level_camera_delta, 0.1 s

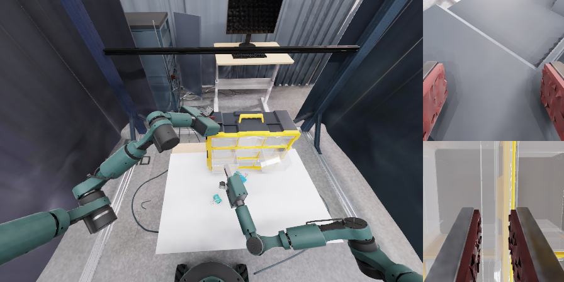R 64 560 299, -26 -1 97, 0 -100 -1, 11. L 16 428 457, 61 55 57, 68 0 -73, 42. Base. Camera 754, 0 78 63, 100 0 0

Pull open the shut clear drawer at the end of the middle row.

R500500491500500500495 L499502500499500502499 B500500500
